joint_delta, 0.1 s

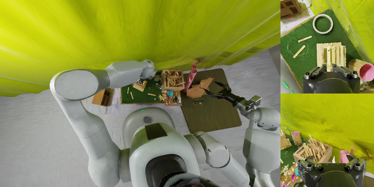R joints -131 52 112 122 51 -33 -52, 299 -466 276, 77 29 -57, 37 -93 2, 97. L joints -58 -83 103 -93 135 -26 -51, 444 3 128, 5 7 -100, 80 -60 0, 14. Camera 210 53 899, 17 -3 -98, -16 -99 0

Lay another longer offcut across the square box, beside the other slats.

L501499500502499500499510
